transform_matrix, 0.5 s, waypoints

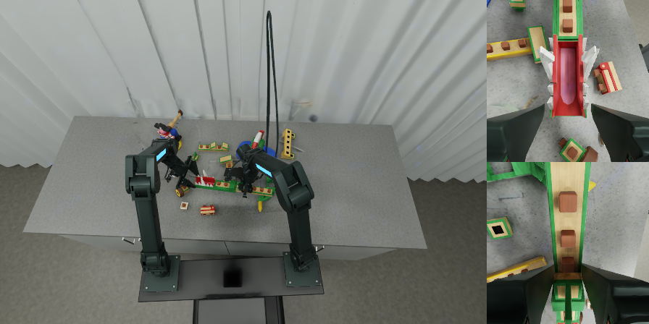R 312 -56 117, -12 23 -97, -96 22 17, 31. L 359 161 101, -26 -51 -82, -96 22 16, 59. Camera -93 -45 1137, 46 -1 -89, -3 -100 -1
right matrix: -0.251 -0.960 -0.123 0.312 -0.948 0.219 0.230 -0.056 -0.194 0.174 -0.965 0.117; gripper: 0.031
left matrix: -0.102 -0.961 -0.256 0.359 -0.830 0.224 -0.511 0.161 0.549 0.160 -0.821 0.101; gripper: 0.059

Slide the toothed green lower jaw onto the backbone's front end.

right matrix: -0.250 -0.960 -0.123 0.312 -0.949 0.218 0.230 -0.056 -0.194 0.174 -0.965 0.117; gripper: 0.016
left matrix: -0.222 -0.965 -0.141 0.366 -0.884 0.260 -0.389 0.203 0.412 0.038 -0.910 0.152; gripper: 0.060
